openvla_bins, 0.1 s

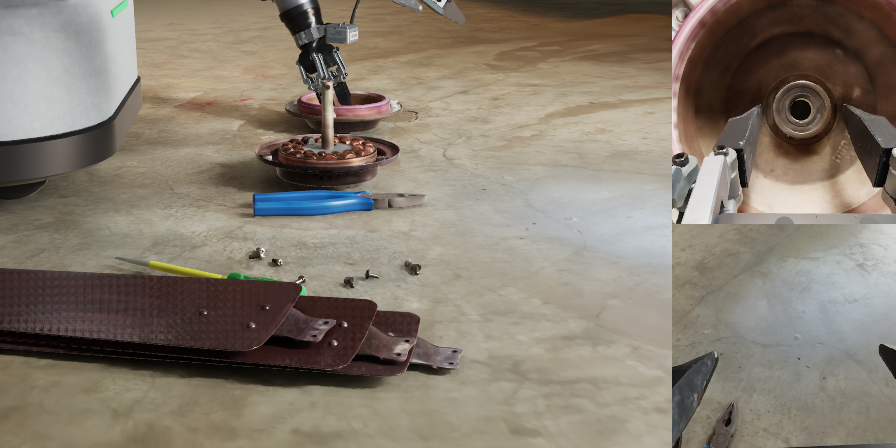R 112 -221 1129, 76 46 45, 35 29 -89, 101. L 10 -181 1752, 38 92 9, -43 27 -86, 53. Camera 363, 0 -96 -29

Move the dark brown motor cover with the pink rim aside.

128 128 128 128 128 128 255 129 130 128 128 128 128 132
